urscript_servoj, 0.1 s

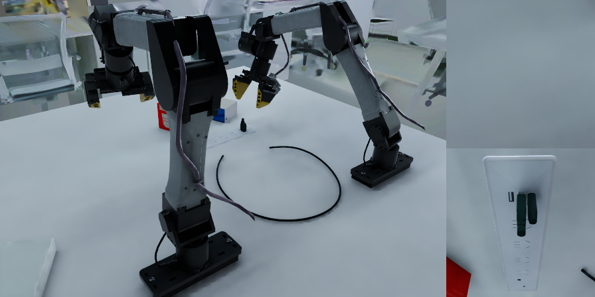R joints 8 126 110 -71 -23 98, 426 -180 107, -1 39 -92, -100 -2 0, 93. L joints -2 82 76 -50 8 11, 365 274 233, 56 -15 -82, -27 -96 0, 94. Camera -492 598 589, 71 -52 -48, -59 -81 0
servoj([0.1441, 2.2003, 1.9197, -1.2375, -0.3937, 1.7135]) # right
rq_move(3) # right
servoj([-0.0358, 1.4247, 1.3310, -0.8800, 0.1418, 0.1940]) # left
rq_move(1) # left

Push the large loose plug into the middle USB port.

servoj([0.1416, 2.1854, 1.9125, -1.2306, -0.3911, 1.7118]) # right
rq_move(1) # right
rq_move(0) # left
